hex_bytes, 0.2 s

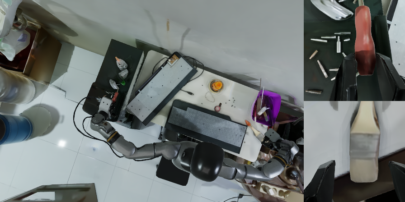R 646 1183 -86, -15 98 15, 74 1 67, 53. L -212 1049 113, 28 71 65, 92 -1 -38, 18. Camera 1243, -1 99 11, 100 1 0

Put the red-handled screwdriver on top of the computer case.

7D681D8A380A72377357D7A680389A803809800FFF
